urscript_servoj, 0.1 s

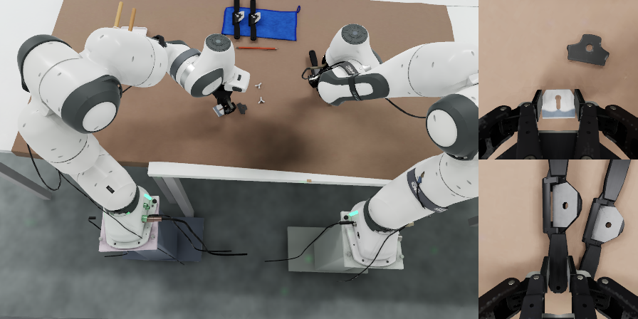R joints 36 -6 -13 -149 -9 153 21, 435 -231 41, 17 3 -98, 19 -98 0, 24. L joints -45 -1 -3 -145 1 145 12, 346 117 11, 1 -1 -100, -82 -58 0, 44. Camera -299 25 1114, 37 2 -93, 7 -100 1
servoj([0.6249, -0.1128, -0.2330, -2.6070, -0.1653, 2.6784, 0.3645]) # right
rq_move(186) # right
servoj([-0.7874, -0.0124, -0.0489, -2.5233, 0.0197, 2.5297, 0.2120]) # left
rq_move(128) # left

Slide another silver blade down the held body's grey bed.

servoj([0.6378, -0.2276, -0.2527, -2.6022, -0.1527, 2.6016, 0.1579]) # right
rq_move(255) # right
servoj([-0.7874, -0.0292, -0.0487, -2.5387, 0.0135, 2.5201, 0.2165]) # left
rq_move(244) # left
